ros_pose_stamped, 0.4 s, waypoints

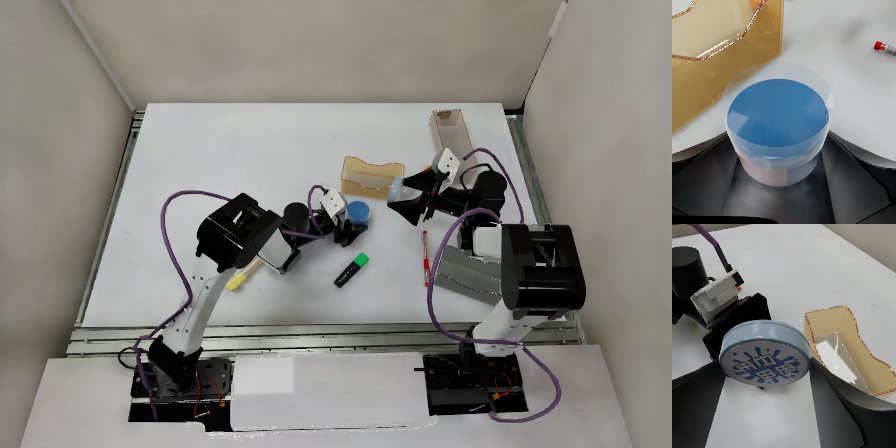R 359 -165 169, 44 90 -2, 90 -44 -2, 66. L 390 -83 16, 44 -90 -5, -90 -44 0, 64. Camera -179 -1 951, 51 -2 -86, -3 -100 1
right_pose: {position: {x: 0.3593, y: -0.1649, z: 0.1689}, orientation: {x: -0.608, y: -0.372, z: -0.593, w: 0.375}}
right_gripper: {position: 0.0662}
left_pose: {position: {x: 0.3897, y: -0.0828, z: 0.0156}, orientation: {x: 0.614, y: -0.381, z: 0.587, w: 0.364}}
left_gripper: {position: 0.0640}

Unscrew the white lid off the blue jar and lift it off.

right_pose: {position: {x: 0.3591, y: -0.1649, z: 0.1698}, orientation: {x: -0.607, y: -0.372, z: -0.594, w: 0.375}}
right_gripper: {position: 0.0251}
left_pose: {position: {x: 0.3886, y: -0.0805, z: 0.0177}, orientation: {x: 0.617, y: -0.380, z: 0.584, w: 0.366}}
left_gripper: {position: 0.0815}
